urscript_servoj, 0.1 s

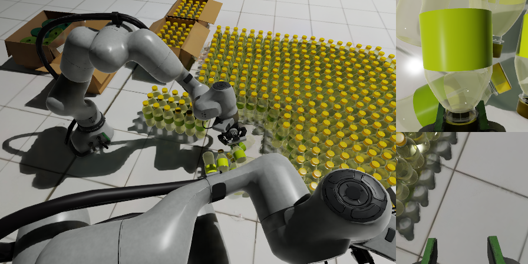R joints -27 -66 -15 -161 -17 124 5, 250 -627 384, 38 -28 -88, -56 -83 2, 52. L joints -46 36 -5 -106 -17 157 88, 436 -177 63, 6 -32 -95, -84 49 -22, 30. Camera -87 -467 953, 41 43 -81, 72 -69 0
servoj([-0.4695, -1.1447, -0.2689, -2.8092, -0.2918, 2.1628, 0.0825]) # right
rq_move(110) # right
servoj([-0.8079, 0.6225, -0.0905, -1.8498, -0.2932, 2.7448, 1.5416]) # left
rq_move(172) # left

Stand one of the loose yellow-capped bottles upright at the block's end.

rq_move(109) # right
servoj([-0.9915, 0.5518, 0.0843, -1.8388, -0.1251, 2.6270, 1.3252]) # left
rq_move(255) # left
